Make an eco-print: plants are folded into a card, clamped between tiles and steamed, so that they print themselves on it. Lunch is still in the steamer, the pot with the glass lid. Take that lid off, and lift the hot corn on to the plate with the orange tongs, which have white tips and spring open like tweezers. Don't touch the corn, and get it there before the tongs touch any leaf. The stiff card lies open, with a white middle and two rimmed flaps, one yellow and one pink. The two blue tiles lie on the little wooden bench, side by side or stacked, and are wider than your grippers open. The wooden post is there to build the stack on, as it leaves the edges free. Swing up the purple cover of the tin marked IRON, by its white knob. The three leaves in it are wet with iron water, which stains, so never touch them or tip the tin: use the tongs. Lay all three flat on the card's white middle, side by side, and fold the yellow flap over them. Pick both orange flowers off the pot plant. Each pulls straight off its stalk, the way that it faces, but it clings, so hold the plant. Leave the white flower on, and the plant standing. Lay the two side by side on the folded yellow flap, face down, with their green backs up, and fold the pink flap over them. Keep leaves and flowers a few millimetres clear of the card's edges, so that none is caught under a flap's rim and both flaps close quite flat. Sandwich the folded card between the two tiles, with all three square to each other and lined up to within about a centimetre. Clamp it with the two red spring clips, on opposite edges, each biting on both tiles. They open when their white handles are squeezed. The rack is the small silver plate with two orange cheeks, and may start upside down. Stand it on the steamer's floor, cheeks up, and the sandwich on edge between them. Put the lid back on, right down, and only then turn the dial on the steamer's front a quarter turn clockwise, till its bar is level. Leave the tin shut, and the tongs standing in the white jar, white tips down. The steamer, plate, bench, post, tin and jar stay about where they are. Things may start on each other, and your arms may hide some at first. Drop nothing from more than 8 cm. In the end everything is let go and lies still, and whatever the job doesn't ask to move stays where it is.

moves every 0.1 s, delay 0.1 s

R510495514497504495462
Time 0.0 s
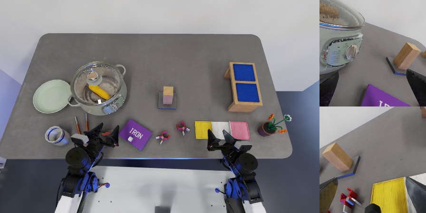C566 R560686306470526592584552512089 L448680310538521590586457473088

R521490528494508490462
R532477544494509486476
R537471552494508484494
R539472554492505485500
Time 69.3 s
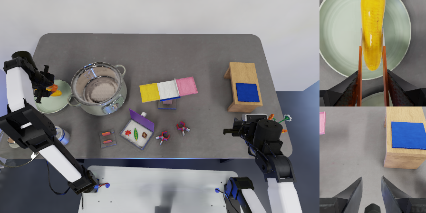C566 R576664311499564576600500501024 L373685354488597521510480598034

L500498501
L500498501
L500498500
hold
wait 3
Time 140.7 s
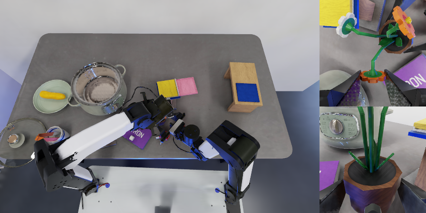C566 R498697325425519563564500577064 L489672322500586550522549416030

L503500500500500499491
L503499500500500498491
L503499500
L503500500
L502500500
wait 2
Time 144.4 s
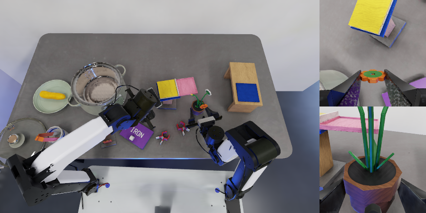C566 R546696338480518596598496521064 L488664328521577560555541428030

R513504508500509503490 L538496547511491464490
R506501503500505501490 L539495548512492463490
R502498501 L537494546511495466490
R502499501 L534493542511497468490
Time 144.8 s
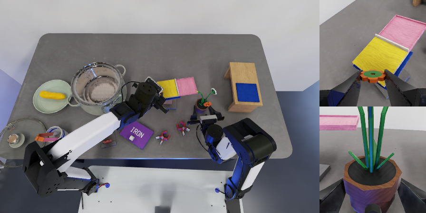C566 R550697341489519598599499511064 L501666344542557571577520439030

R502500501 L526496534510499474490
R502500501 L522499526508500479490
R502501501 L514509515505500487490
L507518507503500493490
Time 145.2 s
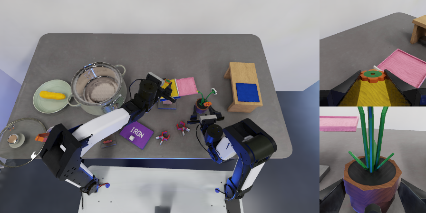C566 R550697341490519598599499510064 L510668356554535577582502442030

L503513503501500497490
L502503502
L502496501
L502497501
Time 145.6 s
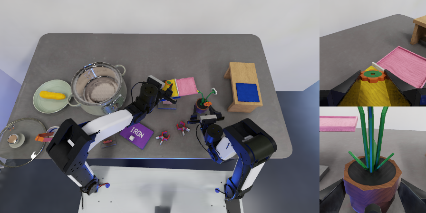C566 R550697341490519598599499510064 L511672356554534577582501443030

L502498501
L502497501
L501498501
hold
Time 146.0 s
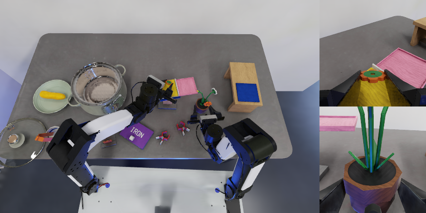C566 R550697341490519598599499510064 L511671357554533577582500443030

hold
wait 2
L504508504
L508515509
L507517507
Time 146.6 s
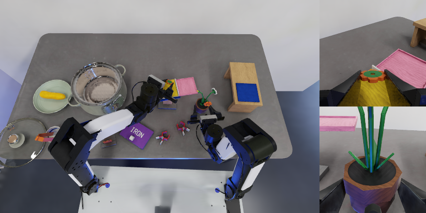C566 R550697341490519598599499510064 L512673358554533577582500443030

L504512504501501500490
L502506502
L500507500
L500505499500500500514
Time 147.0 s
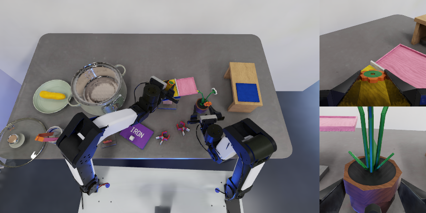C566 R550697341490519598599499510064 L513677359555532577581500442030

L500503500500500500513
L500501500500500500508
hold
L499502499
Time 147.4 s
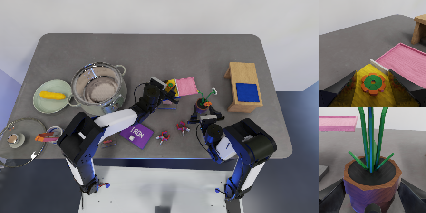C566 R550697341490519598600499510064 L514678359555532577581499442041

L499502499
hold
hold
hold
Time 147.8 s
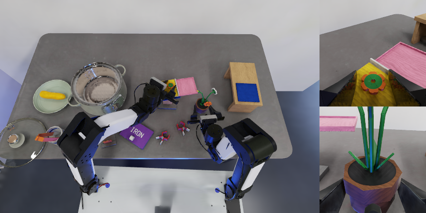C566 R550697341490519598600499510064 L513679359555533577581500442041

hold
L498491497
L495483493
L491475487
L489475482
L490475477496502500500
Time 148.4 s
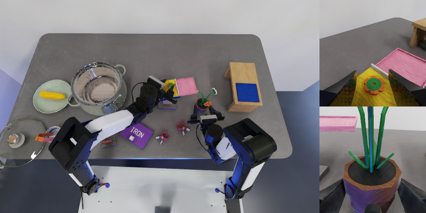C566 R550697341490519598600499510064 L511671356555531577581499442041

L491474475494503500500
L502483479485507497500
L513493483476511494500
L518502484470512493500
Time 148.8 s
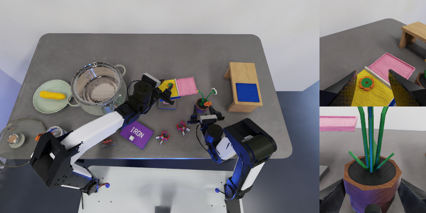C566 R550697341490519598600499510064 L509661349561538570578491438041

L520506484467511493500
L520507484466510492500
L519505485466509492500
L518503485466507493500
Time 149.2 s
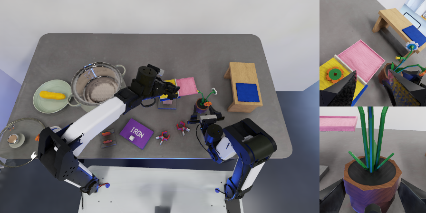C566 R550697341490519598600499510064 L518661344574555538565454439041

L518502484466507493500
L517502484465506494500
L517501485465506494500
L516501485465505494500
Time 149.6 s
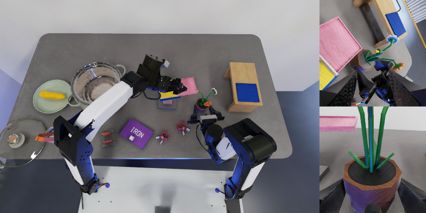C566 R550697341490519598600499510064 L525661340581558507556428460041

L516500485465504495500
L515500486468504496500
L514501486472504497500
L515503488478503498500
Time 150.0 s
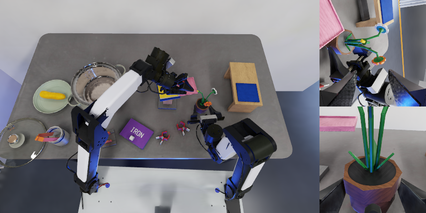C566 R550697341490519598600499510064 L532661336584552481550414489041

L516505489483502499500
L520508489490501499500
L523512489495501500500
L516508495
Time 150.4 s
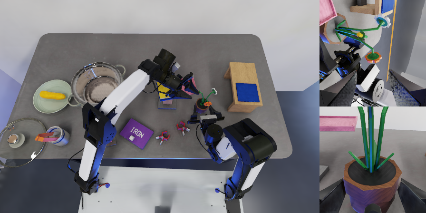C566 R550697341490519598600499510064 L538663333584547473550413501041

L506504499
L500501502
hold
hold
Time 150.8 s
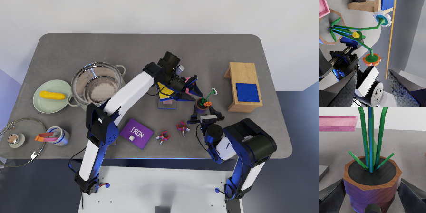C566 R550697341490519598600499510064 L540664332583547472550413501041

hold
hold
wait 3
L511507497
L523513494498500500500
